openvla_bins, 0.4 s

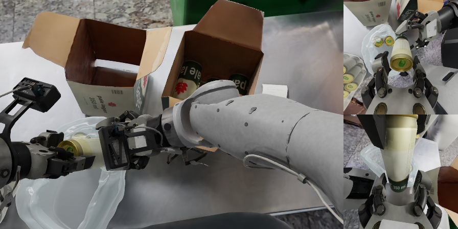R -129 66 671, -87 28 41, -24 -96 14, 77. L -172 71 599, 45 3 89, 87 23 -45, 61. Camera 912, 0 -35 -94

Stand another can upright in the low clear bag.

129 127 127 128 128 128 164 128 128 128 128 128 128 68
